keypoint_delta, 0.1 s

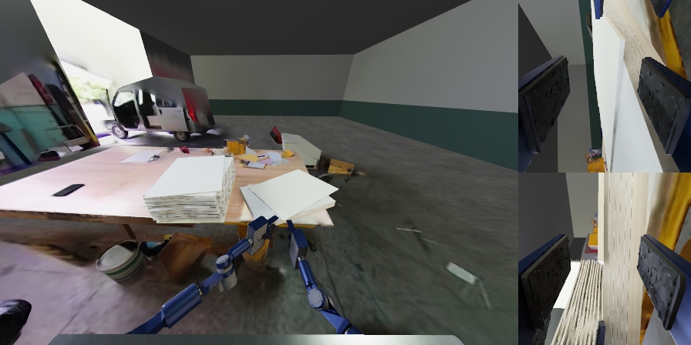R 156 597 528, -12 0 99, 1 100 0, 46. L 79 567 526, 68 13 72, -12 99 -7, 46. Base. Camera 640, 0 47 88, 100 0 0

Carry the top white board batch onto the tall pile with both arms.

R492500515508500501508500501 L474522484506489502499479498 B500500500
